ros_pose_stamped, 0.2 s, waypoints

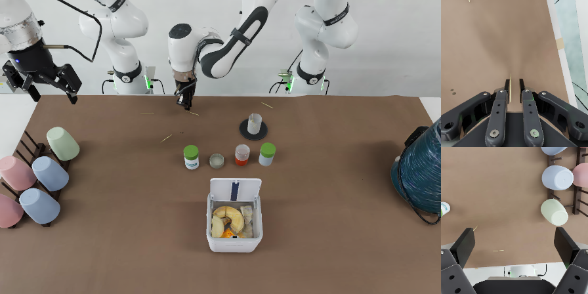R 541 -407 372, 1 0 -100, -9 -100 0, 88. L 223 -129 31, -5 0 -100, -93 36 5, 18. Camera 1058 -30 889, -59 3 -81, 1 100 2
right_pose: {position: {x: 0.5415, y: -0.4071, z: 0.3716}, orientation: {x: -0.999, y: 0.045, z: -0.003, w: 0.002}}
right_gripper: {position: 0.0876}
left_pose: {position: {x: 0.2232, y: -0.1291, z: 0.0312}, orientation: {x: 0.566, y: -0.824, z: -0.016, w: 0.022}}
left_gripper: {position: 0.0179}

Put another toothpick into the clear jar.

left_pose: {position: {x: 0.2293, y: -0.1322, z: 0.0309}, orientation: {x: 0.569, y: -0.822, z: -0.001, w: 0.000}}
